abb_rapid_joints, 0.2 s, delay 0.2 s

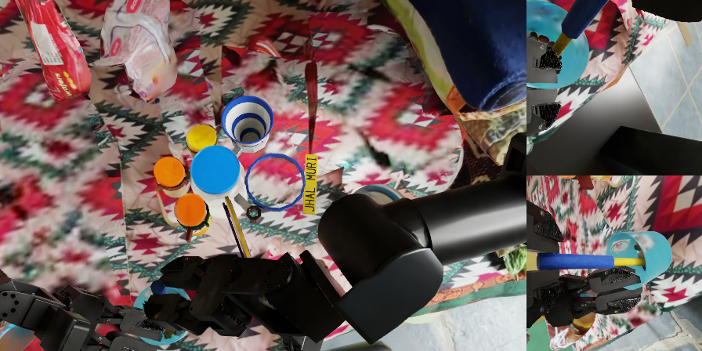R joints -57 -37 83 -134 83 -33 47, 269 125 195, 28 68 -68, -80 56 23, 19. L joints -69 70 -112 -102 15 -25 -50, 216 176 67, -36 -61 -70, -82 57 -8, 7. Camera 158 6 865, 34 -8 -94, -23 -97 0
T_ROB_R: MoveAbsJ [-57.5,-37.2,82.8,-133.7,82.7,-32.6,46.8], vmax, fine, tool0;
T_ROB_R: g_MoveTo 18.5;
T_ROB_L: MoveAbsJ [-69.4,70.1,-111.9,-102.4,14.8,-25.3,-50.3], vmax, fine, tool0;
T_ROB_L: g_MoveTo 6.5;

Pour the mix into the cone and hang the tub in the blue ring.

T_ROB_R: MoveAbsJ [-58.3,-36.9,82.4,-132.1,82.3,-33.0,45.6], vmax, fine, tool0;
T_ROB_R: g_MoveTo 0.0;
T_ROB_L: g_MoveTo 0.0;
